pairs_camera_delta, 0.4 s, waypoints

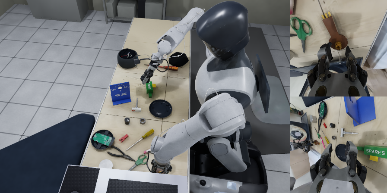R -8 -89 1320, -50 84 21, -3 -26 97, 44. L 81 379 1077, 0 67 75, 93 26 -24, 41. Camera 1122, 1 -65 -76

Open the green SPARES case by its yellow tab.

R: position x=+0 y=-1 z=+1 rotation rx=+24.3 ry=-40.3 rz=-10.0 grip=+1 | L: position x=-1 y=-19 z=-22 rotation rx=-0.2 ry=-0.3 rz=+0.4 grip=+1
